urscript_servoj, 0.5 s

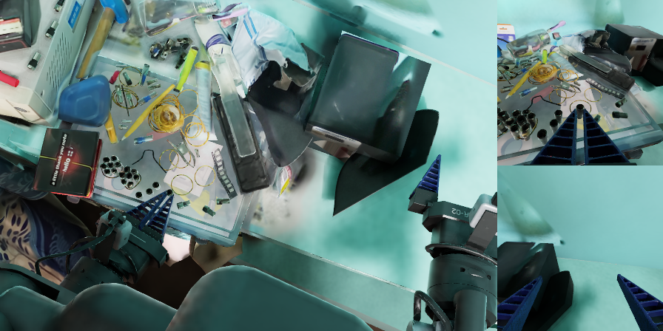R joints 11 -19 5 -136 -11 40 -82, 436 -218 193, 95 15 -26, 15 -99 -1, 103. L joints 59 8 -13 -126 -38 -18 48, 224 195 91, 95 -15 -26, -13 -99 10, 10. Camera 129 7 1084, 19 9 -98, 41 -91 0
servoj([0.1930, -0.3276, 0.0817, -2.3695, -0.1921, 0.6957, -1.4298]) # right
rq_move(0) # right
servoj([1.0228, 0.1469, -0.2305, -2.1909, -0.6617, -0.3075, 0.8317]) # left
rq_move(230) # left

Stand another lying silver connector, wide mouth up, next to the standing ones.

servoj([0.9880, 0.1551, -0.2367, -2.1325, -0.5561, -0.3203, 0.9390]) # left
rq_move(255) # left
